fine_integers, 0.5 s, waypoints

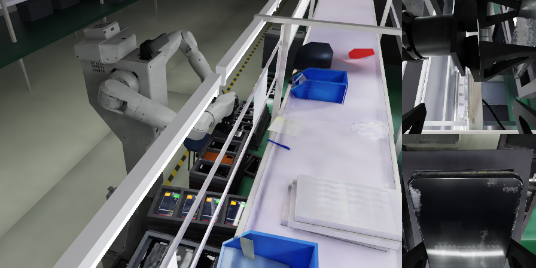R 412 325 396, -11 -1 -99, -3 100 0, 78. L 407 431 470, 65 -76 1, 0 -1 -100, 89. Camera 921 -1433 1603, -30 77 -56, 93 36 0
41207,32482,39595,507,-30284,97,7783,40717,43089,46986,-6742,18017,-18129,8888

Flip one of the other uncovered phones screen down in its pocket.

41845,32231,37206,648,-30289,95,6426,40716,43081,46990,-6736,18008,-18138,9000
